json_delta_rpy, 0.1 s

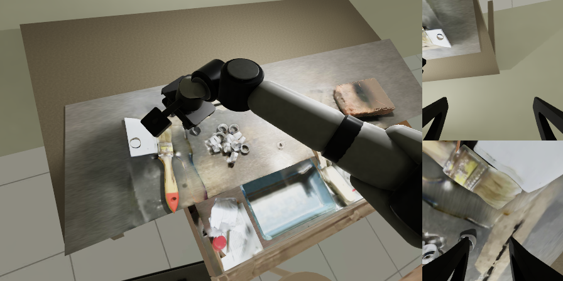R 535 -68 61, 5 5 -100, 83 55 7, 39. L 282 244 336, 58 2 -82, 1 100 3, 89. Camera 248 45 579, 38 -29 -88, -22 -95 22

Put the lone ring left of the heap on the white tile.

{"right": {"position": {"x": -1.3, "y": -6.7, "z": -2.4}, "rotation": {"roll": -1.1, "pitch": 0.0, "yaw": 5.6}, "grip": 0.44}}
